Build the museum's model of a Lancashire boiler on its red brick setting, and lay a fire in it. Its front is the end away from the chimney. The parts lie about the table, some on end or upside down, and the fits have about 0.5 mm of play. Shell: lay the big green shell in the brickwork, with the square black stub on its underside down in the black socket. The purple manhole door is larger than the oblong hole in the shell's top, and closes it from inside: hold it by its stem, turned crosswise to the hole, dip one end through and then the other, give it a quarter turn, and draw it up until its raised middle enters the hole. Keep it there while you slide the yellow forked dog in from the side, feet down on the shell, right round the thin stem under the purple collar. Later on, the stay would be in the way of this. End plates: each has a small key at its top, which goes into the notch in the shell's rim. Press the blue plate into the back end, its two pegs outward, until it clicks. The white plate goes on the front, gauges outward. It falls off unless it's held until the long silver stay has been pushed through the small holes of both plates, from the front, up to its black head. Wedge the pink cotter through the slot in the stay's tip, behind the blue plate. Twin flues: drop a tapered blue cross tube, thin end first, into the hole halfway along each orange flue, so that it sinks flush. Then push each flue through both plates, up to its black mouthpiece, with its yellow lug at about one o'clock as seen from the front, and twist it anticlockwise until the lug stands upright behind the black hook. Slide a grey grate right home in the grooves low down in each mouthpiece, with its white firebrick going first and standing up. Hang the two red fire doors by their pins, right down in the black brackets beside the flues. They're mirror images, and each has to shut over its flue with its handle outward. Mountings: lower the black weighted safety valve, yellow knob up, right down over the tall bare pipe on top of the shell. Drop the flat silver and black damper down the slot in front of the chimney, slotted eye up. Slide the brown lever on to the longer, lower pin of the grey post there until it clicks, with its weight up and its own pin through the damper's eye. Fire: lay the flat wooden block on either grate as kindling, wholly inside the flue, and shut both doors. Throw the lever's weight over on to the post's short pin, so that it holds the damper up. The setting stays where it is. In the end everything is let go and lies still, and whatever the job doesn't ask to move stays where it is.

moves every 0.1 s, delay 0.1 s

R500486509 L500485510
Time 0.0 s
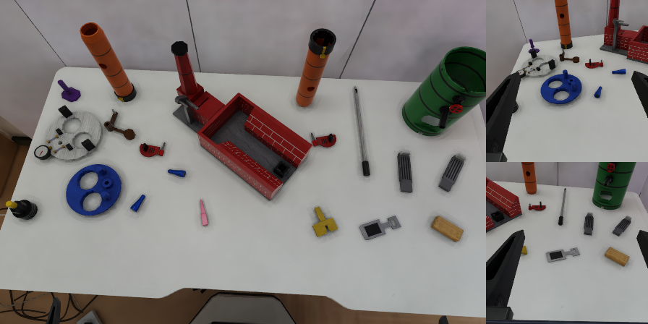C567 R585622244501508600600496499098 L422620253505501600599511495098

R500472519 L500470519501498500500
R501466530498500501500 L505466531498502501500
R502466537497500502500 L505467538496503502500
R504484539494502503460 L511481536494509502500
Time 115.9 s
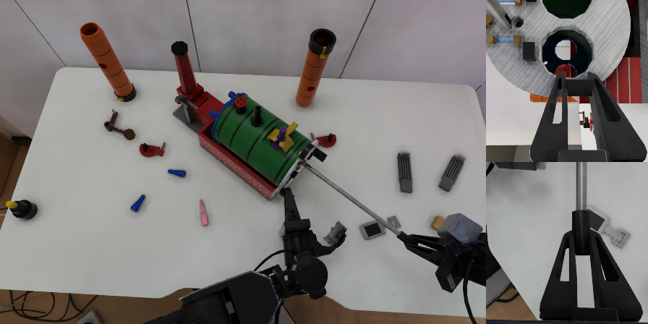C567 R580650275445571544565503576015 L527663305491499600501600501020

R500497503
R499497504
R498498505
R500500500
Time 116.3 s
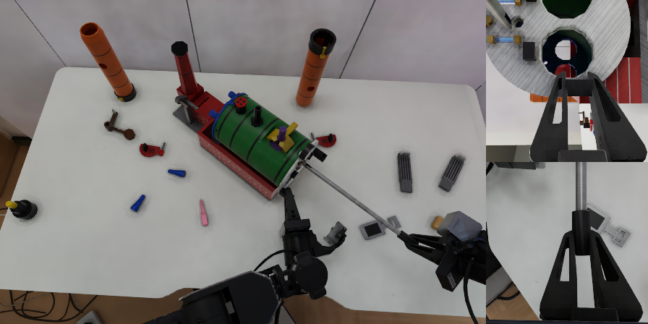C567 R580650275446572543565504575015 L527663305491499600501600501020

R500500500500500500490
hold
hold
R501499500
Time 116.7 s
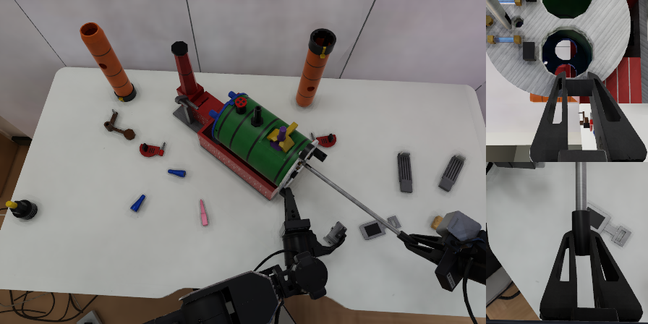C567 R580650275446573543566504575015 L527663305491499600501600501020

R503499499501500499490
R504499498502501499490
R504500497502500498490
R504499497
R503498499
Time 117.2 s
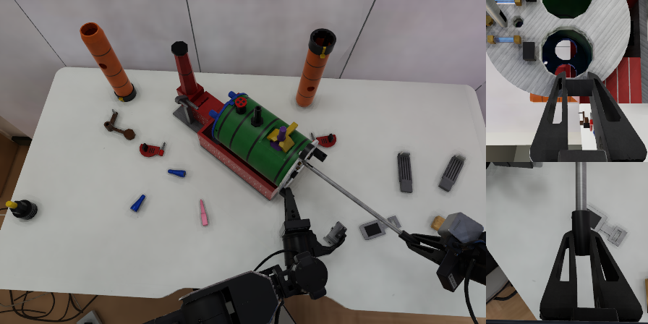C567 R581650275447572545565501576015 L527663305491499600501600501020

R501498500
R500498502
R498499502
R497499502
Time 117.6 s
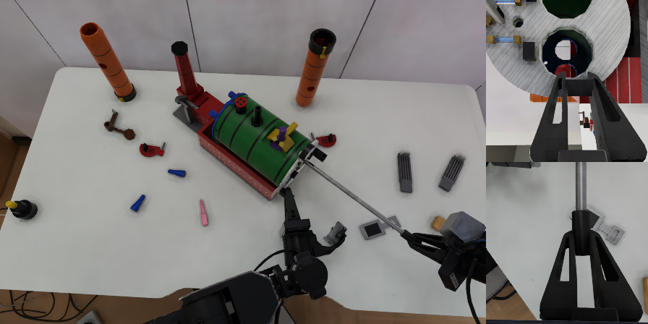C567 R582649276448572545566501575015 L527663305491499600501600501020

R496500502
R495500503
R494500505
R500500500500500500490
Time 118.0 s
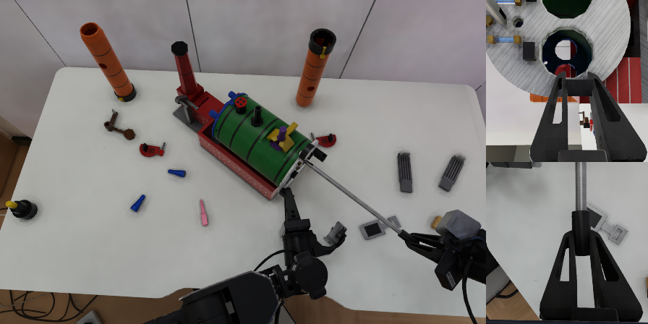C567 R581650276449574544567502575015 L527663305491499600501600501020

R500500500500500500490
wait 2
R501499500
R502499500501499499490
R502498500
R501497500
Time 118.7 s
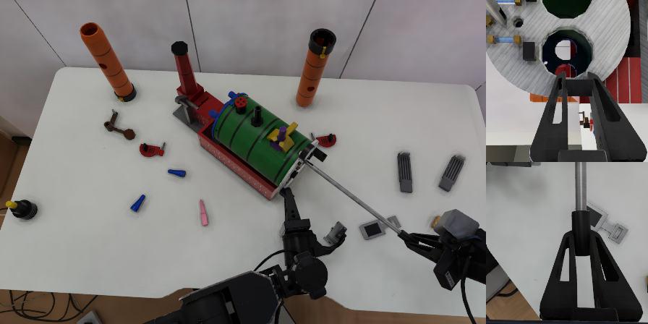C567 R581650276450575543567502574015 L527663305491499600501600501020

R499497500
R497497501
R497498502
R496499504
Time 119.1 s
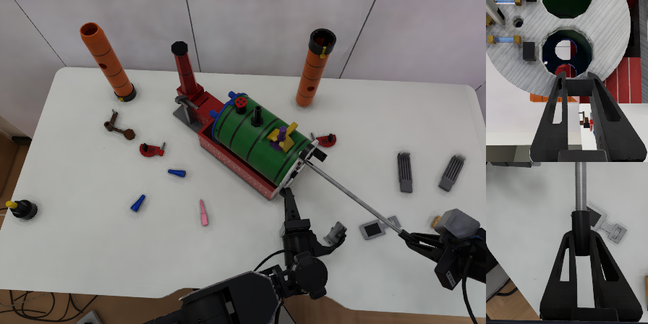C567 R581649276450575543567502575015 L527663305491499600501600501020

R495499505
R500500500500500500490
R500500500500500500490
hold
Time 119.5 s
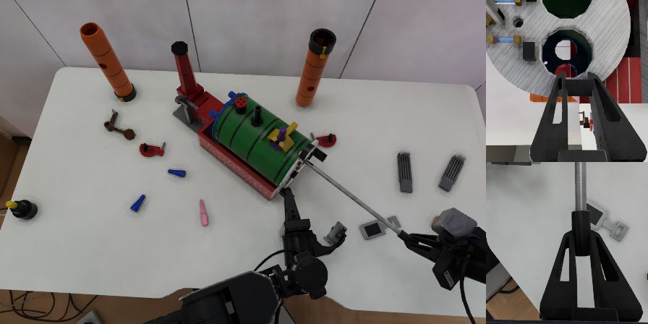C567 R581650275451576542567503574015 L527663305491499600501600501020

hold
R501500500
R503500499
R503500498501499500490
R503500497
R504499497
R504498498
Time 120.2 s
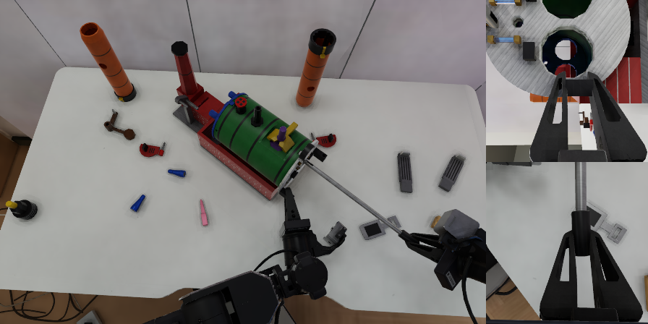C567 R581649275450575543566501575015 L527663305491499600501600501020

R501498500
R499499501
R498500501
R497501502
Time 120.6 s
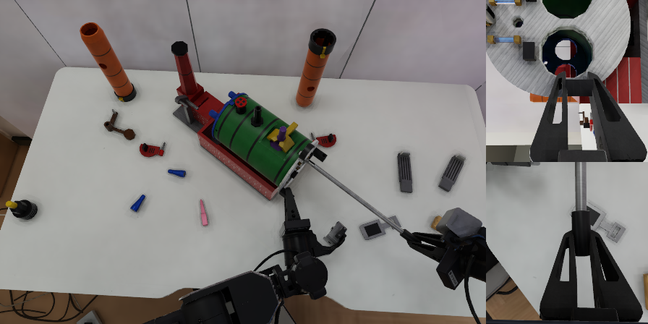C567 R581649276450575543567502575015 L527663305491499600501600501020

R496501502
R495501503
R494500505
R500500500500500500490
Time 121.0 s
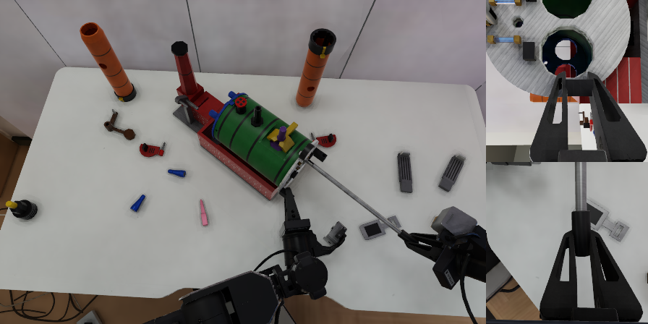C567 R580650276451577541568503574015 L527663305491499600501600501020

R500500500500500500490
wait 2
R500499500500499499490
R501499500500498498490
R501499500500498497490
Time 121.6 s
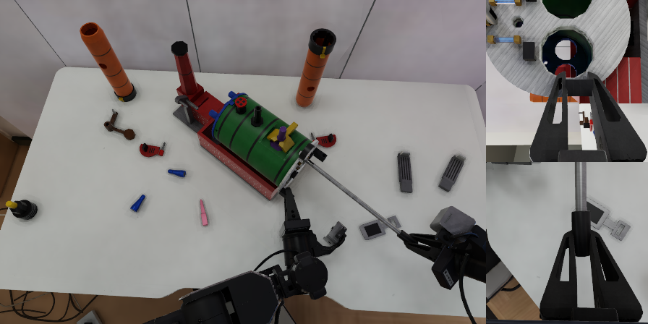C567 R580650276452578541568503574015 L527663305491499600501600501020

R501499500
R501499501
R501498501
R499499502
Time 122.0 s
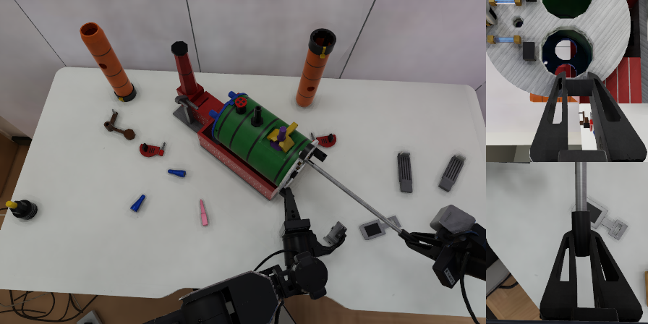C567 R581649276453578540567503574015 L527663305491499600501600501020

R498499504
R496499505
R495498506
R500500500500500500490
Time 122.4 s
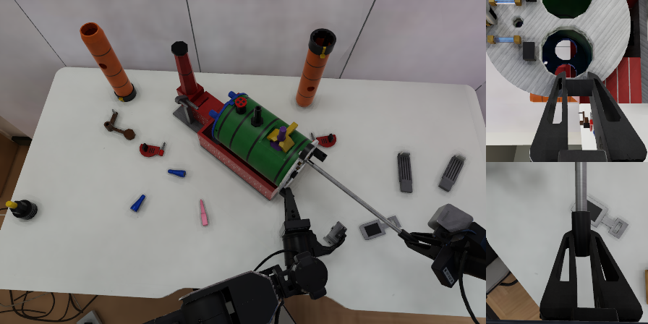C567 R581650276454580539567503574015 L527663305491499600501600501020

R500500500500500500490
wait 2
R502499499
R505499498
R506499496
R507500495
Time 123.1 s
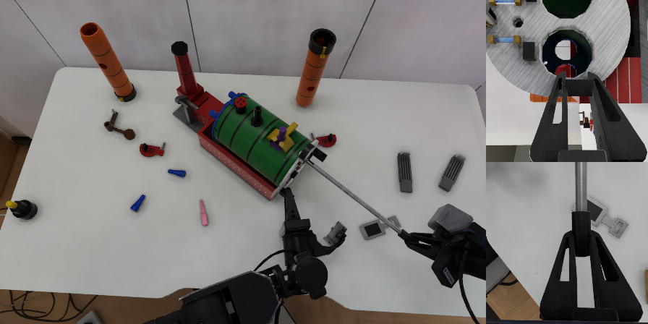C567 R581650276453579539567503574015 L527663305491499600501600501020

R505500495497501498490
R504500496495501496490
R503499496495500495490
R501498497494500495490
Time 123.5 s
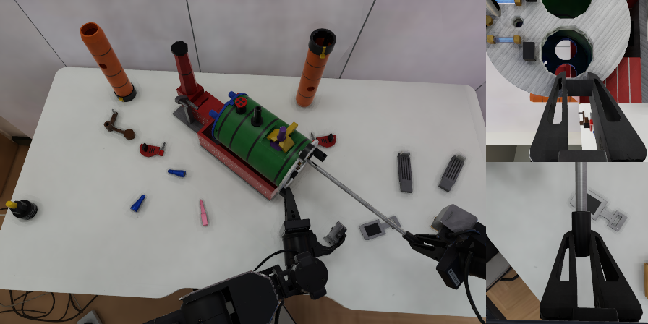C567 R583649275456582537567503574015 L527663305491499600501600501020

R499499499496500497490
R497500501
R498502499
R500502498
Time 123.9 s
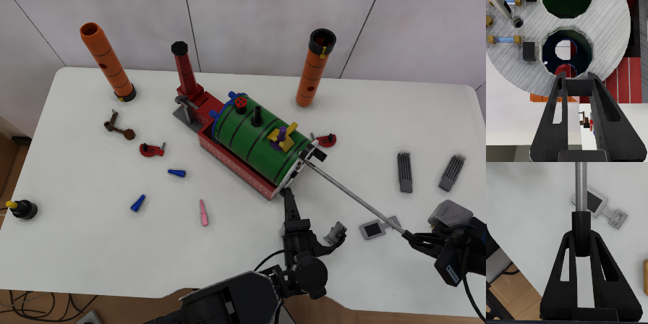C567 R582649275458584535567503574015 L527663305491499600501600501020

R501502498
R501502497
R501502497
R502501497
R501501497
hold
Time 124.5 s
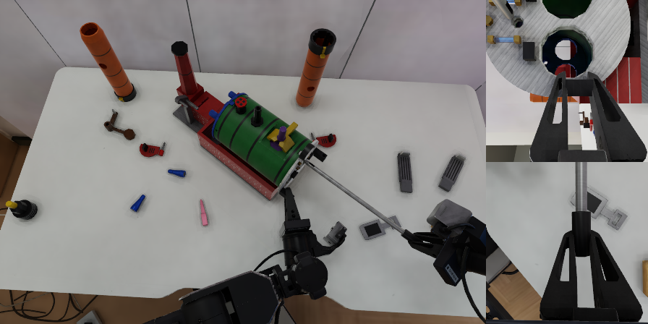C567 R582649275458584534567503574015 L527663305491499600501600501020

hold
hold
hold
hold
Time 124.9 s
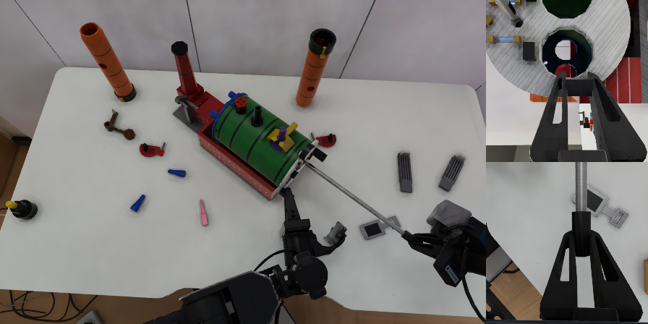C567 R582649275458584534567504574015 L527663305491499600501600501020

hold
R499500501501500499490
R497500501503500499490
R495500503
R494500504
R495500504
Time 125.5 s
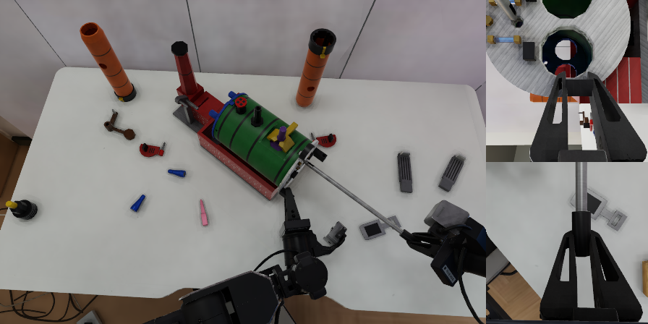C567 R581649276459584536568502574015 L527663305491499600501600501020

R495500504
R494500505
R493500506
R495500506
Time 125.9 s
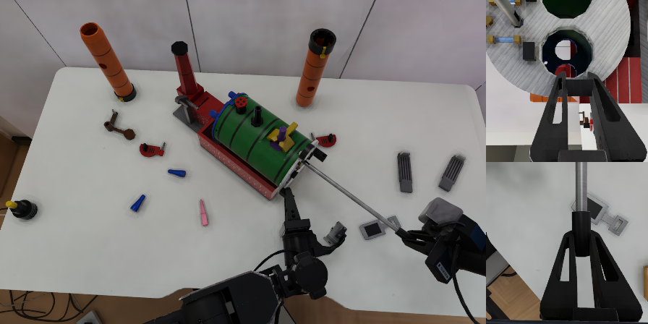C567 R579649277459584535568502574015 L527663305491499600501600501020

R495499506
R494499507
R494499507
R494500507
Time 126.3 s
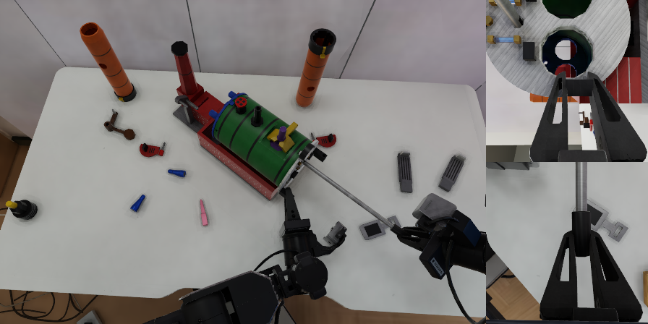C567 R577649279459584535568502574015 L527663305491499600501600501020

R496500505
R496499505
R494499506
R493499507
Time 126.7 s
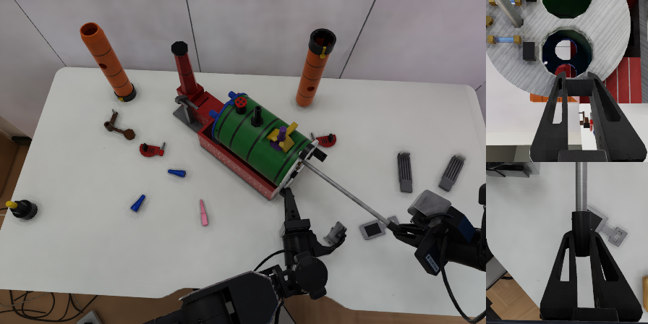C567 R576649280459584535568502574015 L527663305491499600501600501020

R493500507
R494500507
R494499507
R494499507
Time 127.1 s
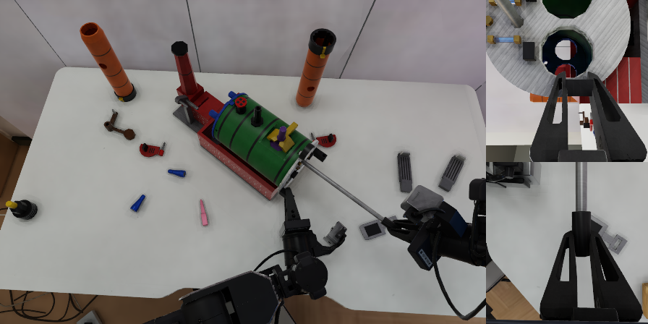C567 R573649282459584535567502574015 L527663305491499600501600501020

R493499507
R493500507
R493500507
R494499506
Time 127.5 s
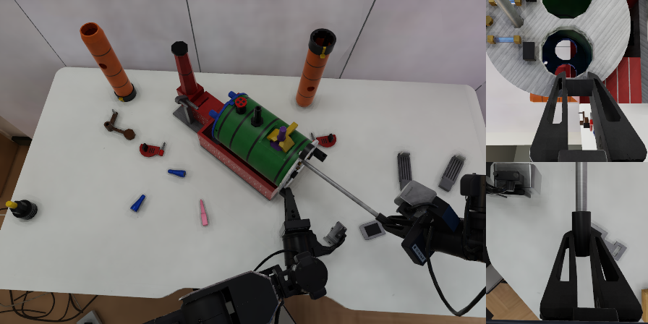C567 R571649284459584535567502574015 L527663305491499600501600501020

R494499507
R494499507
R493500507
R493500507
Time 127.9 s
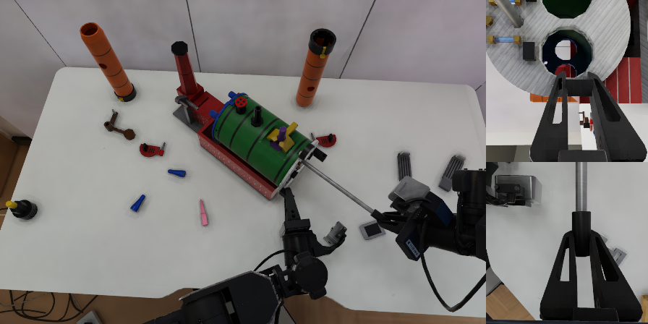C567 R569649285459584535567502574015 L527663305491499600501600501020

R493499507
R493499507
R495499506
R495500506
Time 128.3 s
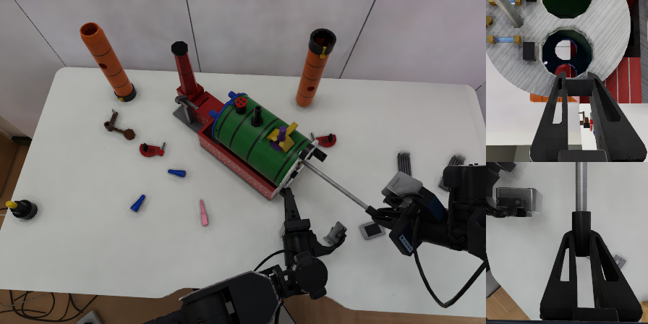C567 R567649287459584535567502574015 L527663305491499600501600501020

R494500506
R493499507
R493499507
R493499507
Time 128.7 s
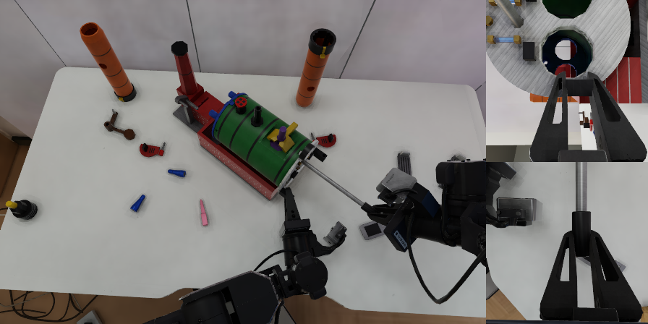C567 R565649289459584535567502574015 L527663305491499600501600501020

R493499507
R494500506
R494500506
R493499507
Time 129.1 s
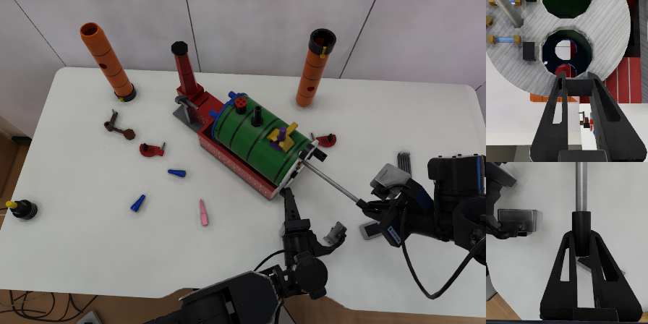C567 R563649291459584535567502574015 L527663305491499600501600501020

R493499507
R493499507
R493500507
R493500507
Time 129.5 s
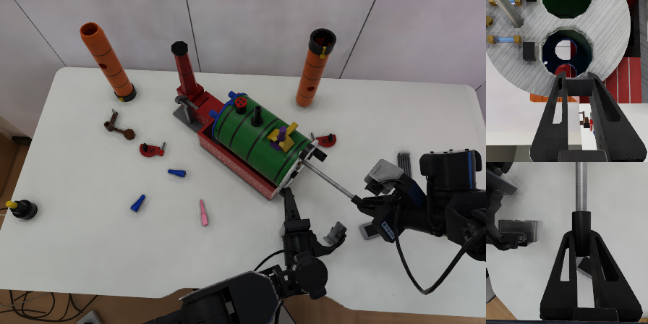C567 R561649293459584535567502574015 L527663305491499600501600501020

R494499506
R494499506
R493499506
R493499507
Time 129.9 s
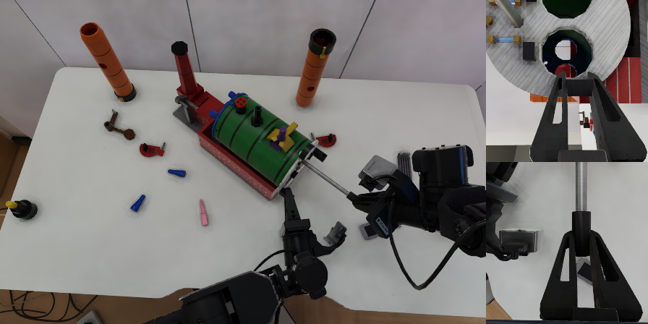C567 R559649295459584535567502574015 L527663305491499600501600501020

R493500507
R493500507
R493499507
R494499506
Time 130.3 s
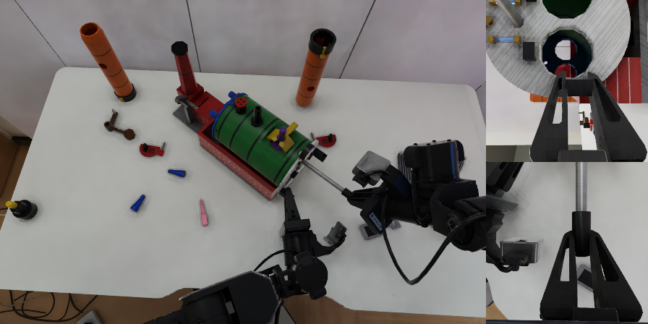C567 R556649297459584535567502574015 L527663305491499600501600501020

R494500506
R493500506
R493499506
R493499506
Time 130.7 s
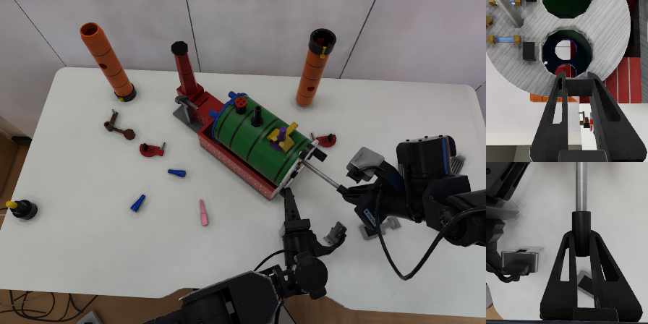C567 R554649299459584535567502574015 L527663305491499600501600501020

R493500506
R493500507
R494499506
R494499505
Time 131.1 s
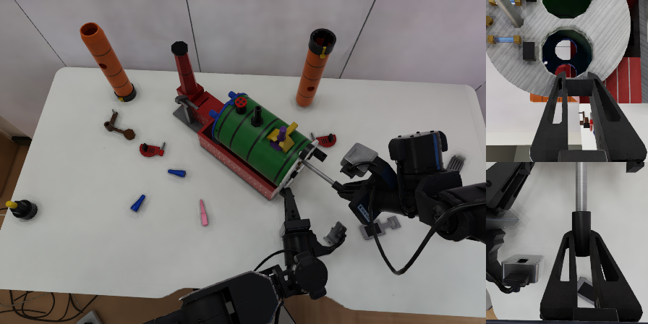C567 R552649301459584536567502574015 L527663305491499600501600501020

R494499506
R493500506
R493500507
R492499507
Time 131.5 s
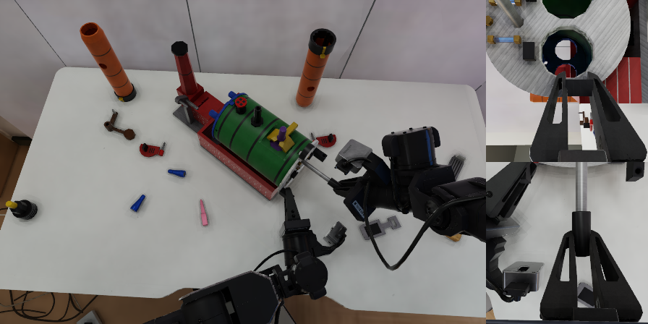C567 R550649302459584535567502574015 L527663305491499600501600501020

R492499506
R494499505
R494500506
R493500506
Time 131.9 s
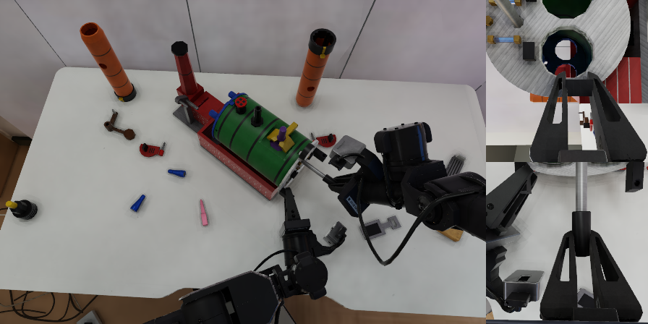C567 R548649304459584536567502574015 L527663305491499600501600501020

R493499506
R493499506
R493499506
R493499507
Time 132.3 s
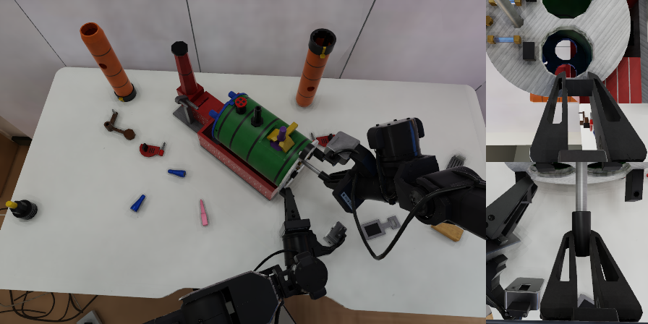C567 R546649306459584535567502574015 L527663305491499600501600501020

R494500506
R494499506
R493499506
R493499506
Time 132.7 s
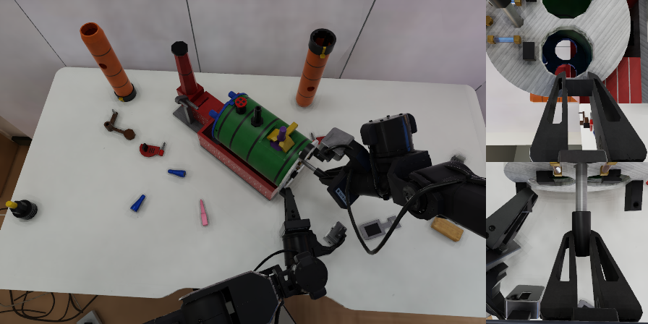C567 R544649308459584535567502574015 L527663305491499600501600501020

R493499506
R493499507
R492499507
R493499506
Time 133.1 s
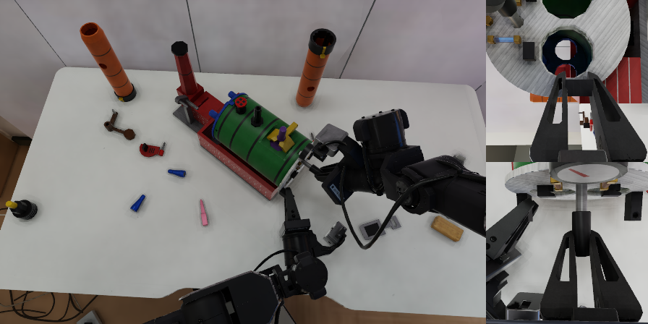C567 R542649309459584535567502574015 L527663305491499600501600501020

R494499506
R493499506
R493499506
R493499507
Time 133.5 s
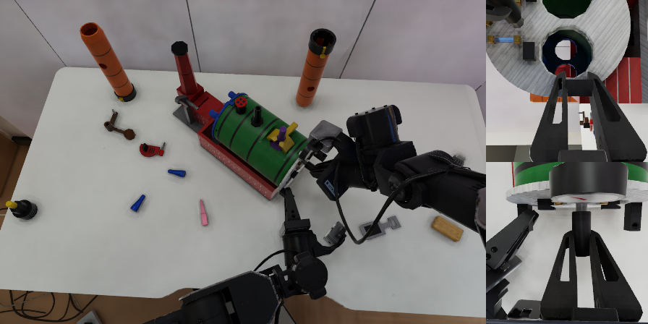C567 R539649311459584535567502574015 L527663305491499600501600501020

R493499507
R493499507
R494499506
R496499504
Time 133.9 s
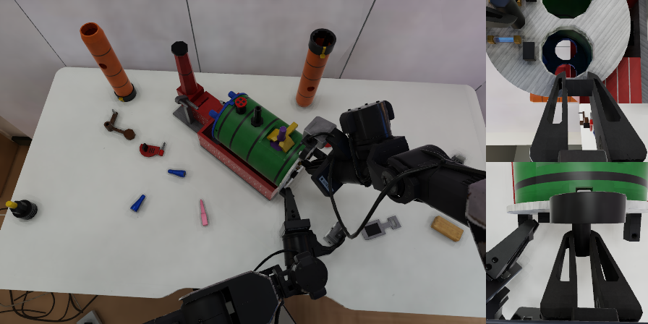C567 R537649313459584535567502574015 L527663305491499600501600501020

R496499504
R500500500500500500490
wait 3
L500500500500500500518
L500500500500500500518
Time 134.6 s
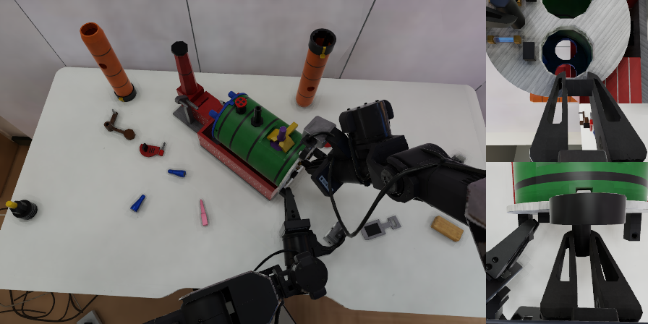C567 R537649313459584535567502574015 L527663305491499600501600501021

L500500500500500500514
hold
hold
hold
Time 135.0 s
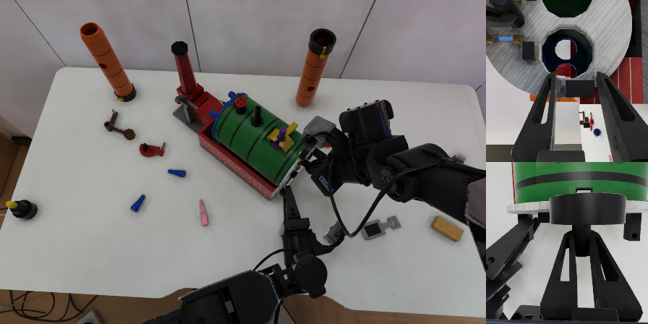C567 R537649313459584535567502574015 L526662306490499600501600501036

hold
R499500501
R498500501
R498500501 L500500492500501502500
R498500501 L499500484499501503500
R498500501 L494502482497504509500
R498500501 L490502485495507515500
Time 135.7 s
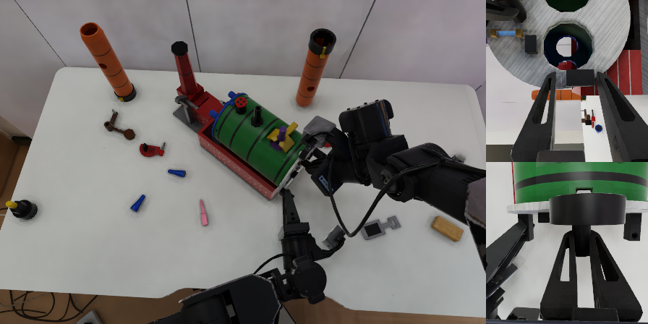C567 R537649313459585534567502574015 L526662302492500600498600500036

L484502489494508518500
L483501491493507518500
L482502493493507518500
L482502494493507518500
